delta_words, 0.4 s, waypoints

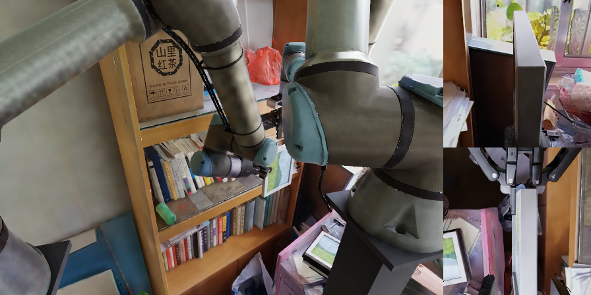R 229 419 809, 0 100 0, -56 0 83, 45. L 170 529 772, 76 41 50, 57 -5 -82, 17. Camera 967, 0 49 87, 100 0 0

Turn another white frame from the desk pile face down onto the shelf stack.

R right 0 tipaway 0 close 1 L right 1 up 13 tipaway 2 tipleft 1 close 17
